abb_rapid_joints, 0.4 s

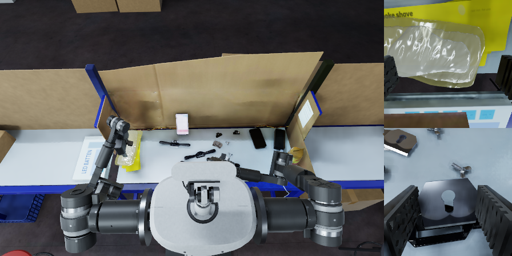R joints -55 87 12 -98 -13 112 87, 431 -167 46, 66 -35 -67, -36 -92 12, 44. L joints 49 79 -65 -91 -29 124 60, 474 426 114, -2 1 -100, -100 1 2, 80. Camera -171 21 1281, 56 1 -83, -1 -100 -2
T_ROB_R: MoveAbsJ [-55.2,86.9,11.6,-97.9,-13.4,112.4,86.8], vmax, fine, tool0;
T_ROB_R: g_MoveTo 44.1;
T_ROB_L: MoveAbsJ [48.8,79.2,-64.9,-91.1,-29.4,124.4,60.4], vmax, fine, tool0;
T_ROB_L: g_MoveTo 80.0;

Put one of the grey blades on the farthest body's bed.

T_ROB_R: MoveAbsJ [-55.8,86.5,11.4,-96.6,-13.4,109.3,87.1], vmax, fine, tool0;
T_ROB_R: g_MoveTo 39.4;
